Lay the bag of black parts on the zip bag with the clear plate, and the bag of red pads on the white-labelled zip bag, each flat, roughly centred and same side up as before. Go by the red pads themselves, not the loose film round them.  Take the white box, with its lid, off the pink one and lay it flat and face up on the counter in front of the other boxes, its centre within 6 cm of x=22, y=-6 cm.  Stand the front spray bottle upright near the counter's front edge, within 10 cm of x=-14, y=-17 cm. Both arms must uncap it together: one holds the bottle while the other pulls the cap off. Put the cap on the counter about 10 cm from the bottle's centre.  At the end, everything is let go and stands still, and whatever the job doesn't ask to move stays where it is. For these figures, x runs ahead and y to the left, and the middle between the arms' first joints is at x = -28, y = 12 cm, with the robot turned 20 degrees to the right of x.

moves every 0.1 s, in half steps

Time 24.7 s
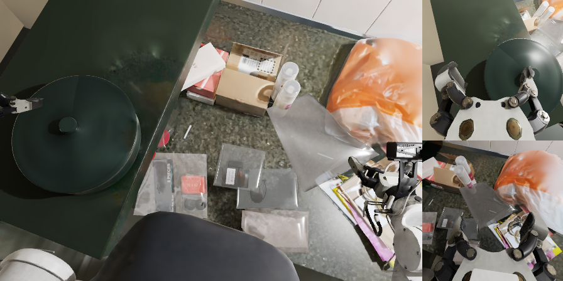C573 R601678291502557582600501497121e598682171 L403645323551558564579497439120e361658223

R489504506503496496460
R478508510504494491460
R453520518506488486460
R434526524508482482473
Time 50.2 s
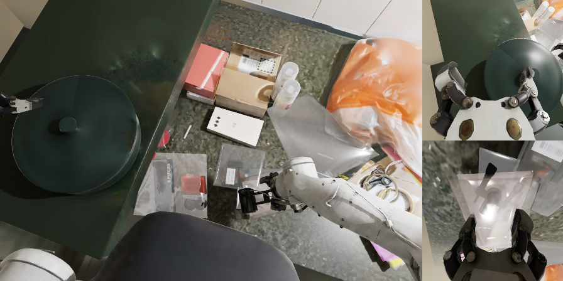C573 R547741274487599498482500598079e601633230 L403645323551558564579497439120e361658223

R498512508e490496515
R495510507e488494516
R503510505
R505508504
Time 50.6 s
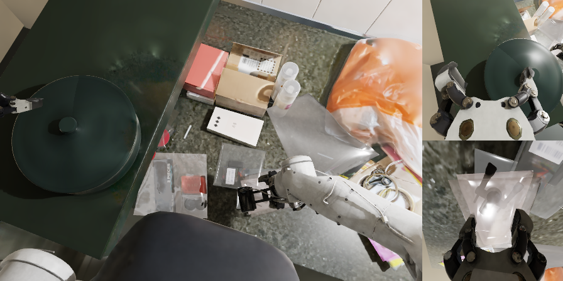C573 R546742275486599498481500598079e600632232 L403645323551558564579497439120e361658223

R503506501
R502504499
R503504496
R503504496
R503504496
R503504496
R503504496
R503494496499498498519
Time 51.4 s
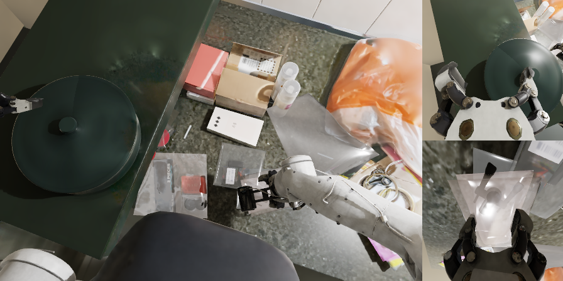C573 R546743276486599498481499598080e600632232 L403645323551558564579497439120e361658223

R503484496499498498519
R501454497499500498515
R500428500
R500414504
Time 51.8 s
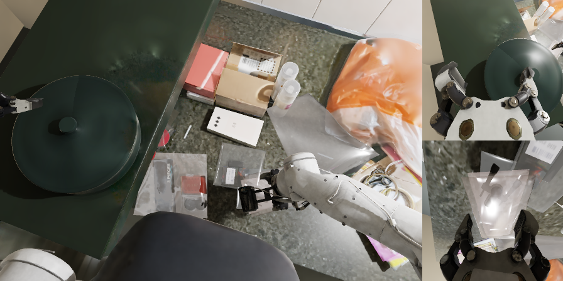C573 R547736274488599496482501598096e600628230 L403645323551558564579497439120e361658223

R498412508
R498444508e498456488
R499478507e496474497
hold
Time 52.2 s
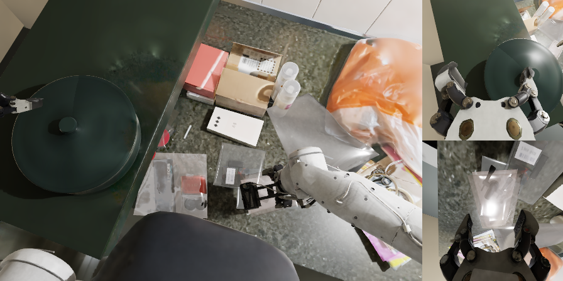C573 R547725275487599497482500598096e600620228 L403645323551558564579497439120e361658223

hold
hold
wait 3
R490500503500502504500e502504499
R471504513501510515500e504516500
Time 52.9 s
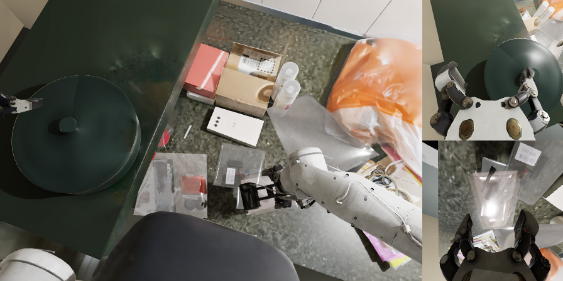C573 R545725276485599498483500598096e601621228 L403645323551558564579497439120e361658223

R446506531502520533500e509534500
R428504552503532548500e514552497
R426498574505542556500e517566493
R434492592507548564500e517574489
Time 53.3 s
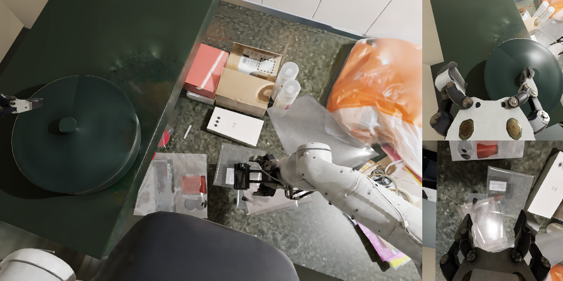C573 R531724287452588509507494600096e603631227 L403645323551558564579497439120e361658223

R456484612511556567500e516580483
R493480626514562565500e515582474
R536478630520566562500e514582467
R583484625521568557500e513578461
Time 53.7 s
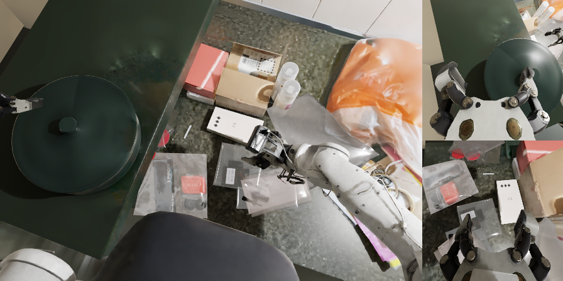C573 R531719313430555545551495586096e606646222 L403645323551558564579497439120e361658223

R621494610521566548500e509570459
R645502588522564536500e507562458
R651508562520558525500e507550458
R642510537518548517500e505540463
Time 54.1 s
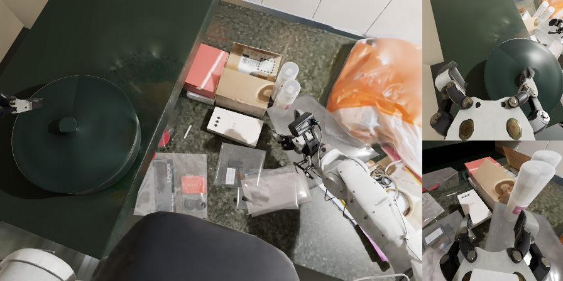C573 R557718330445529579582499557096e607657215 L403645323551558564579497439120e361658223

R615510520513536511500e503528471
R575508508508522507500e501518481
R533504503504510503500e501508493
R513502500
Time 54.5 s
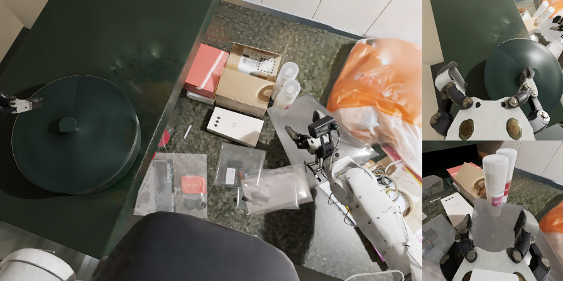C573 R569719331455523586589500546096e607660211 L403645323551558564579497439120e361658223

R507498501
R507498501
R505498502
R505498502
R504498500
R504498500
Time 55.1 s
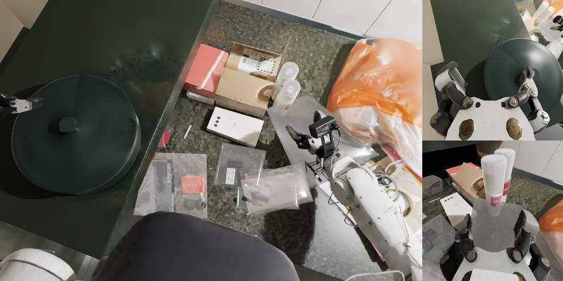C573 R570719331456523587589500546096e607660211 L403645323551558564579497439120e361658223

hold
hold
hold
hold
R486508525500500500480
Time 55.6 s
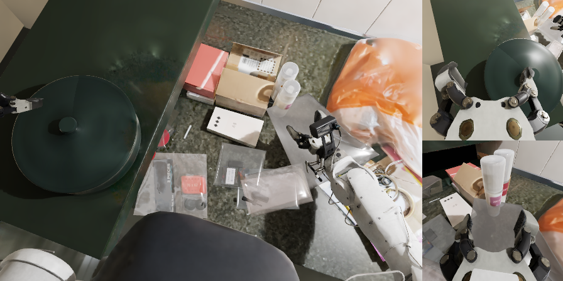C573 R570719332456523587589500545093e607661212 L403645323551558564579497439120e361658223

R471514552500498500480
R462516561501498502487
R476510540
R483510532
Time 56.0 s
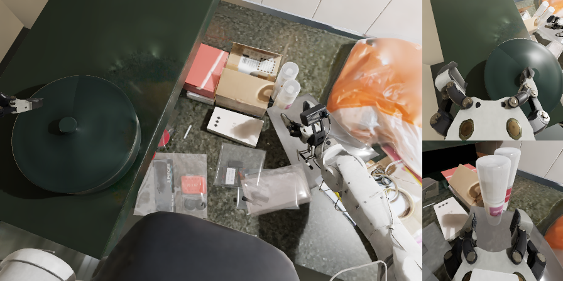C573 R565722341455523587589500546077e601664221 L403645323551558564579497439120e361658223

R483510532
R480508531
R484508525
R490506519
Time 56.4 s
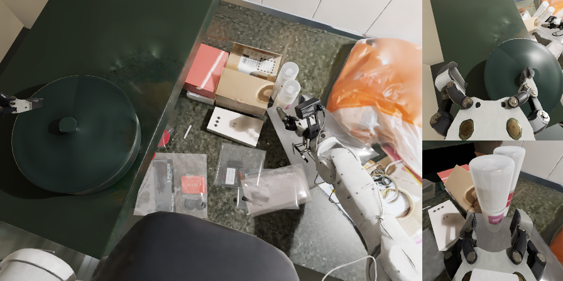C573 R562723347455522587589500546077e597666225 L403645323551558564579497439120e361658223

R491506516
R491504514
R491504512
R491504512
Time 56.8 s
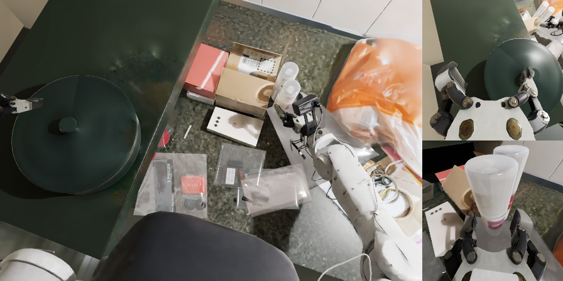C573 R561724350455522587589500546077e595667228 L403645323551558564579497439120e361658223

R491504514
R494504510
R496502505
hold
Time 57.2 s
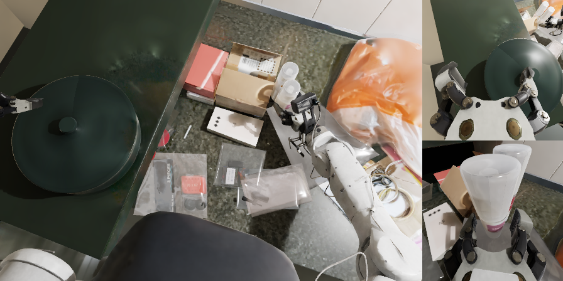C573 R560724351455523587589500546077e593667229 L403645323551558564579497439120e361658223

hold
hold
hold
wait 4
R500500500500500500460
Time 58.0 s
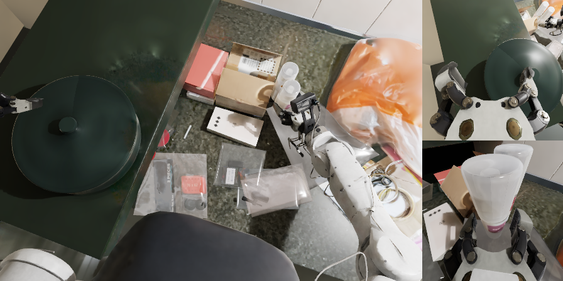C573 R560724351455522587589500546077e593667229 L403645323551558564579497439120e361658223

R500500500500500500460
R500500500500500500460
R500500500500500500460
R500500500500500500460
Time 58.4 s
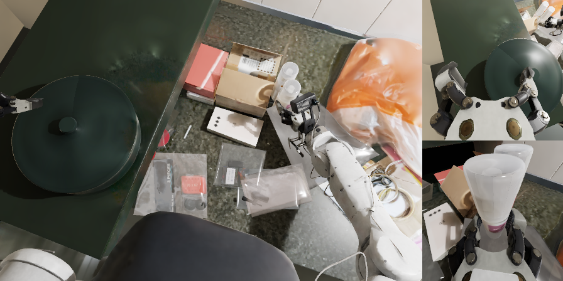C573 R560724351455522587589500546055e593667229 L403645323551558564579497439120e361658223

R500500500500500500460
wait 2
R500470500
R500442500
R502400504
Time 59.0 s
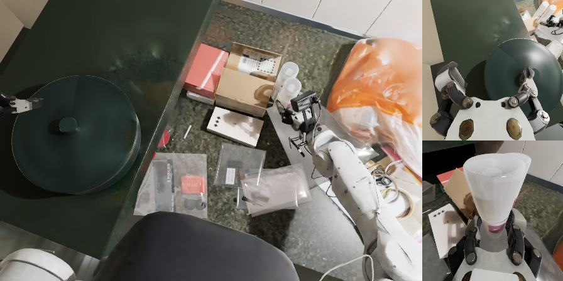C573 R559719350455525586589501546055e596664227 L403645323551558564579497439120e361658223

R503376505
R501382502
R502402499
R501444468503494501490
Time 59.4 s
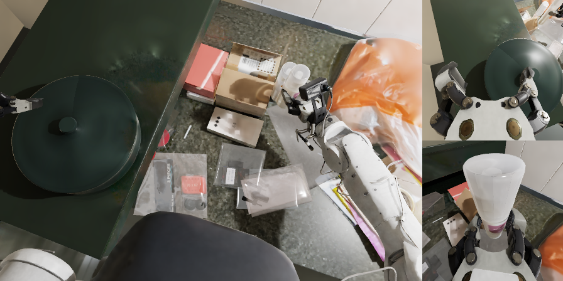C573 R560702350455524586589501546055e602657224 L403645323551558564579497439120e361658223

R500472441503490501490
R501494447502492499490
R500500445500494500490
R498500433500492500490
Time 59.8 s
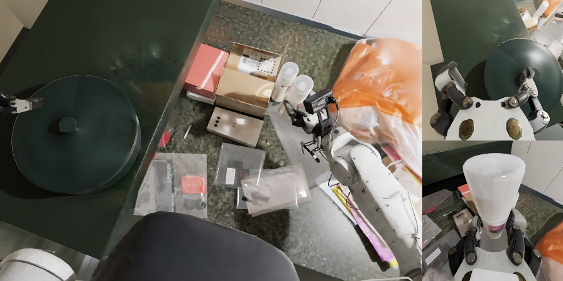C573 R559698338450523584586501551055e608654214 L403645323551558564579497439120e361658223

R501502422500490500490
R499504421500490500490
R499502423500490500490
R497502422500490500490
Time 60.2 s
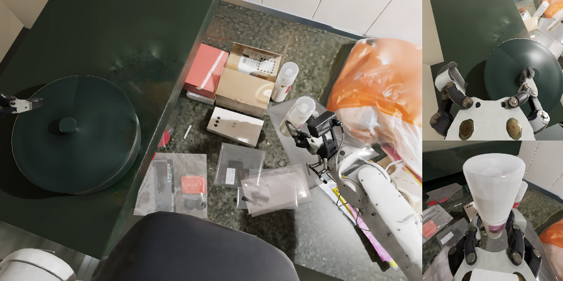C573 R559699323444523580582500557055e612652203 L403645323551558564579497439120e361658223

R499504423500490500490
R499506421500490500490
R499508423500492500490
R499506453
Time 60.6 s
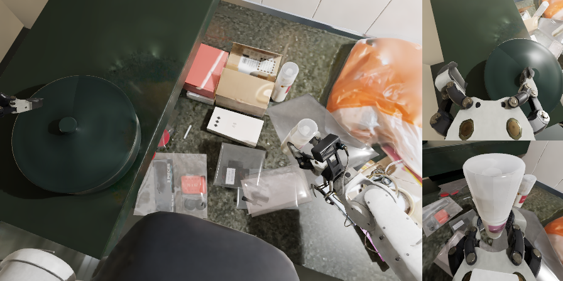C573 R559700309440523576579500562055e615649192 L403645323551558564579497439120e361658223

R499506451498496501490
R497506436500494500490
R499512421498492501490
R499508451
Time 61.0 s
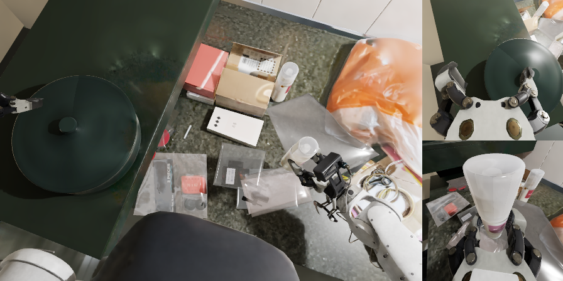C573 R559701298437524574576500565055e615647184 L403645323551558564579497439120e361658223

R498506454500496500490
R496504438501494502490
R499512421498494501490
R500508450
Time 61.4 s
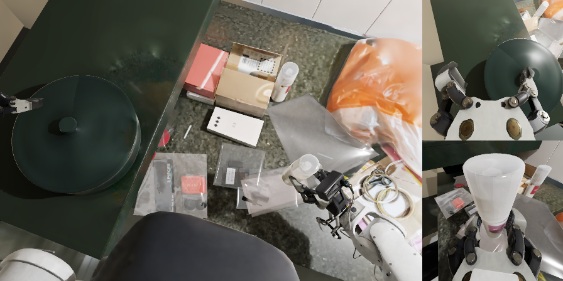C573 R559703287434524572574500568055e615645176 L403645323551558564579497439120e361658223

R499506451498496501490
R495506437501492502490
R497512422501492502490
R499508451
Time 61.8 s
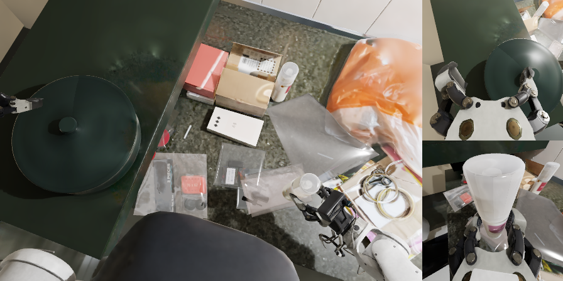C573 R559704275431523569570499571055e614642169 L403645323551558564579497439120e361658223

R499506453498496501490
R496504438498494501490
R497510422498494501490
R499506451
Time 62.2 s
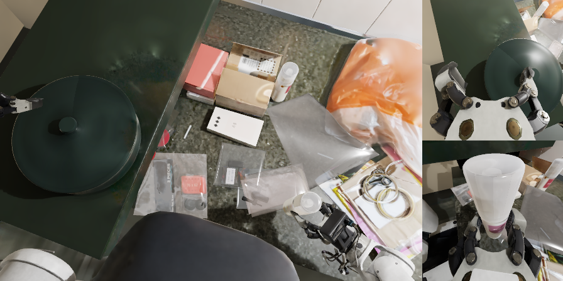C573 R559705265429523566568499574055e612639163 L403645323551558564579497439120e361658223

R498514454498496501490
R495518439501494502490
R497524431496496502490
R499538451
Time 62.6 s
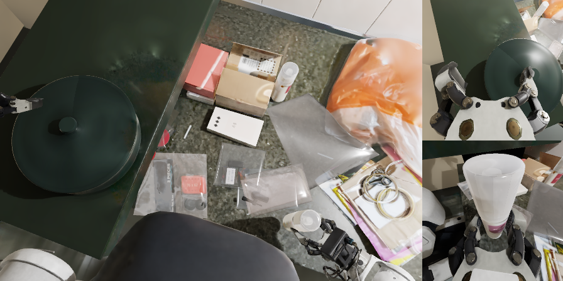C573 R559709254427524564565500576055e611637159 L403645323551558564579497439120e361658223

R499546469
R497550474
R496540480
R496528484
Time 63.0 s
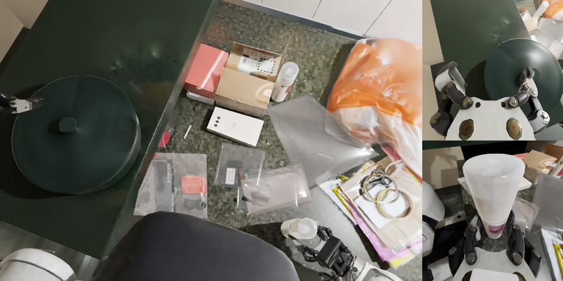C573 R559718250427524564566500575055e612639162 L403645323551558564579497439120e361658223

R496522488
R497520490
R497518490
R497516490
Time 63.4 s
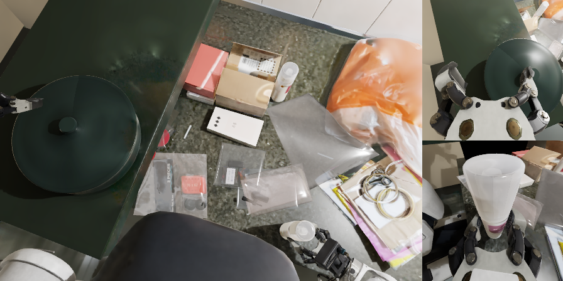C573 R559721248427524564566500575055e612641164 L403645323551558564579497439120e361658223

R497514490
R497514490
R498514492
R497510495
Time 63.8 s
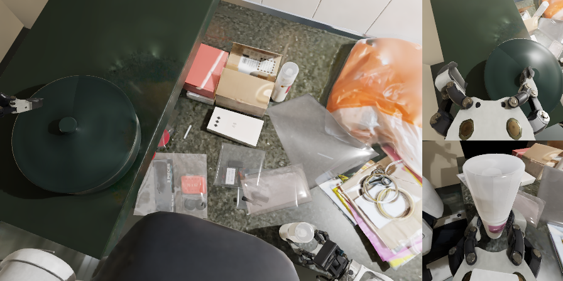C573 R559724247427524564566500575055e613641165 L403645323551558564579497439120e361658223

R495504496
R495502496
R497502495
R497502495
R497502495
R498502496
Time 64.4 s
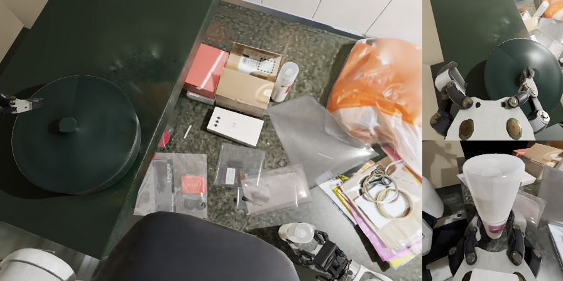C573 R558724247427523564566500575055e613642165 L403645323551558564579497439120e361658223

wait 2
L503498501e499498503
L511496503498502501500e497490506
L525492505498506501500e493480513
L539488509496508502500e491470521
L550486512495510503500e488460529
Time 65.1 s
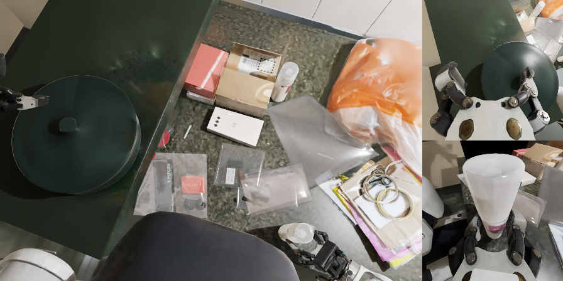C573 R558724247427523564566500575055e613642165 L407644324553559561578496437120e360655226

L563486512493514504500e489450535
L574488510491514505500e490442540
L583490510490514507500e495432546
L591494508489516508500e498426551
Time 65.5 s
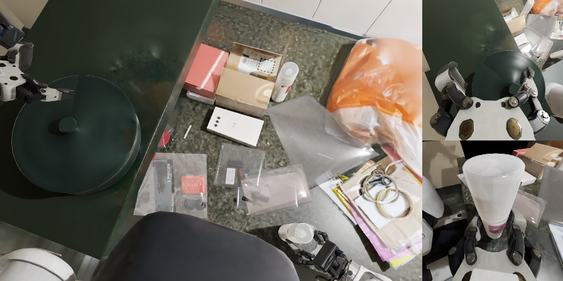C573 R558724247427523564566500575055e613642165 L424640326557564551570495429120e358641236

L598502504487516509500e505420556
L605510500485514510500e514414560
L608518494483514514500e525410564
L611528490481514515500e537408569
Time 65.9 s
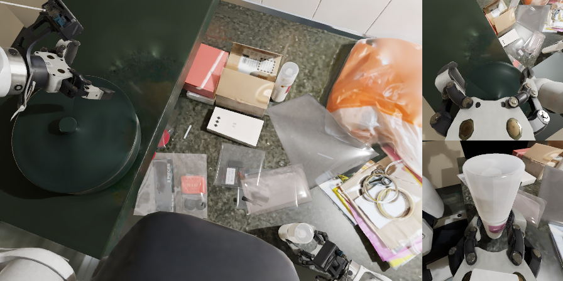C573 R558724247427523564566500575055e613642165 L443641326557572540564492424120e360626246

L609538487480512518500e548406567
L604546483482510521500e560406565
L604554478483508523500e574410565
L595570474482504526500e586414563
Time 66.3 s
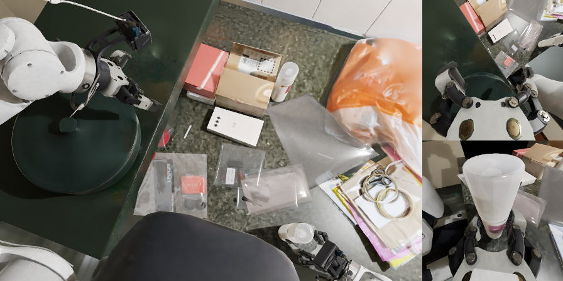C573 R558724247427523564566500575055e613642165 L468651321547585524560489421120e375606261

L588578469484504529500e598422559
L578586467487502530500e606430554
L570590465489500531500e616438547
L555596463490498533500e621446539
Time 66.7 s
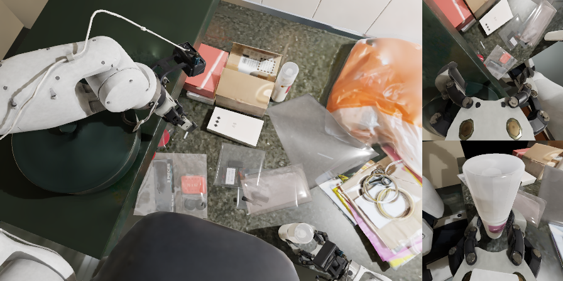C573 R558724247427523564566500575055e613642165 L482665315532593517561493421120e393593270

L545596462494498535500e626458532
L533596464498498535500e629468524
L525594466502500533500e630478514
L512592468505500534500e628486506
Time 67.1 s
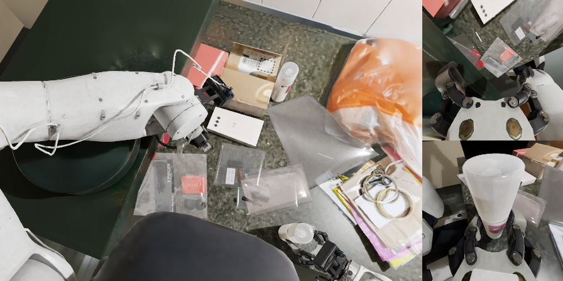C573 R558724247427523564566500575055e613642165 L490686307506599516563508422120e422585275

L506586469506500533500e624496499
L499580473508500532500e619504493
L495572478512500530500e613510487
L491566480512502527500e603514481
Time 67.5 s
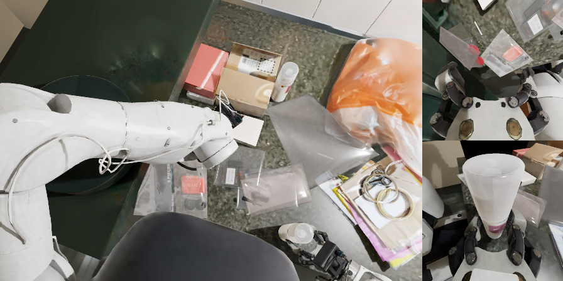C573 R558724247427523564566500575055e613642165 L490701302485596522559527424120e445586273

L489558483513504525500e592518478
L487548489514504522500e582520476
L487540489513504520500e574522476
L489534492512504518500e563522478
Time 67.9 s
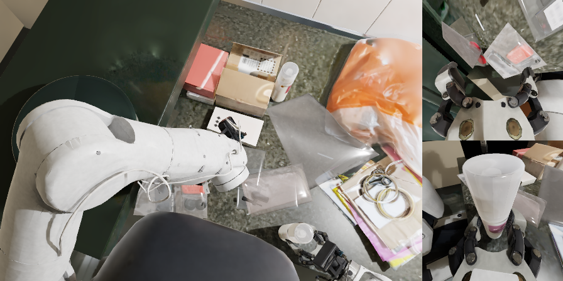C573 R558724247427523564566500576055e613642165 L488710299473591530553541426120e460589269

L490528494510502515500e552520479
L493522495507502510500e540516481
L495514498507502508500e526512486
L496508500505502504500e515508494
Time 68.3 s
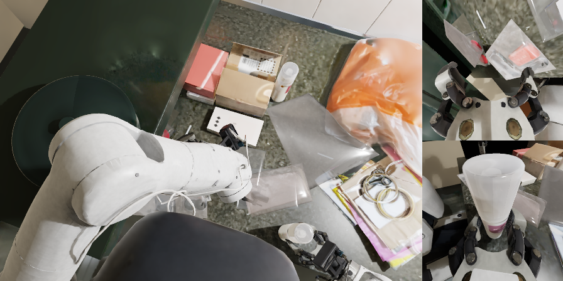C573 R558724247427523564566500576055e613642165 L487714298466587537548549427120e468592265

L497504499e505504497
hold
hold
hold
hold
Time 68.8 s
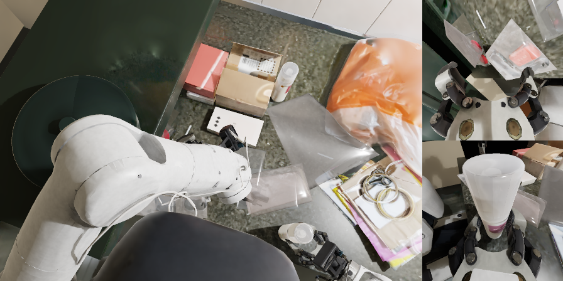C573 R558724247427523564566500576055e613642165 L486715298466586537548550428120e469593265

L492508511502500504460
L485516522503500505460
L474528537506500511460e497538533
L467538548507500512460e497550540
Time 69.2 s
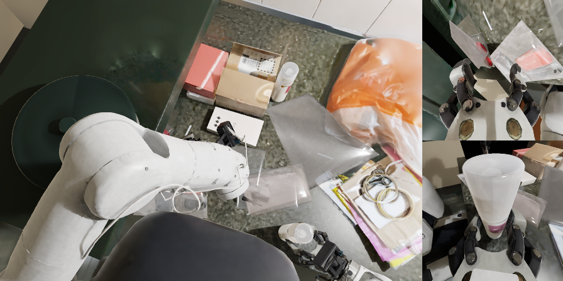C573 R558724247427523564566500576055e613642165 L483718304462583541544555429071e469597268

L468540538504498512460
L465536541504498512460
L464538547507500512460e500552530
L461540550508498514465e495558532
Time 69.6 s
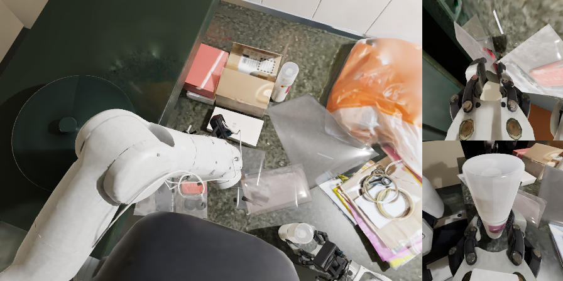C573 R558724247426523564566500576055e613642165 L477724313456578544540561432020e470605273

L459544542505496513480
L461542546507498512500
L460540544507500512500
L477524524502500508500e486536521
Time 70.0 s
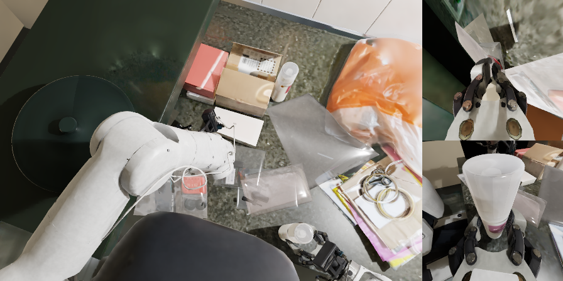C573 R558724247426523564566500576055e613642165 L468732322448571547534568435000e471616277

L476520515e477526524
L475524513500498500500
L472524515
L475518513501500502500
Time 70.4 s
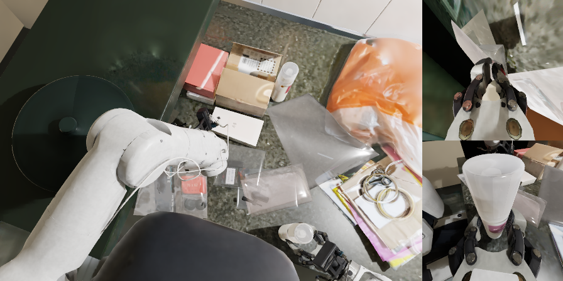C573 R558724247426523564566500576055e613642165 L464736325447570547534569435000e467620280

L479514511
L484512509501500502500
L488510507e486514512
L491508505e483512511
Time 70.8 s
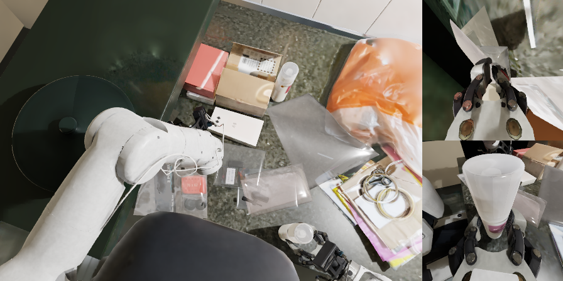C573 R558724247426523564566500576055e613642165 L461738327447569549532570436000e466622281

L491508500
L492508502
L490506503
L491506505
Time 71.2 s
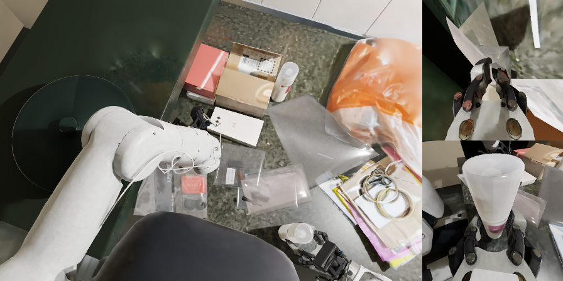C573 R558724247426523564566501576055e613642165 L459739327447570548533569436000e464623283

L493504504
L496504500
hold
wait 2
L500506500
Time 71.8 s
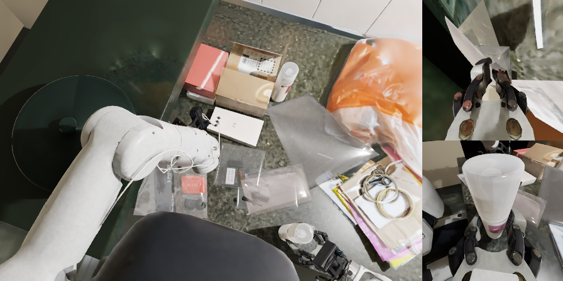C573 R558724247426523564566501576055e613642165 L458740328447570548533569436000e464624283

L500510500
L501508502
L501508502
L501510502
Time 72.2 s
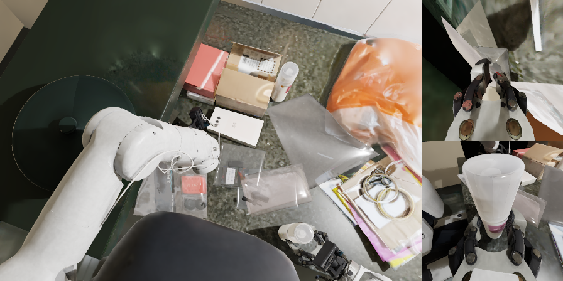C573 R558724247426523564566501576055e613642165 L458741328446570548533569436000e464625283

L500508500
L500500500
L500500500
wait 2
L522502511497508495500
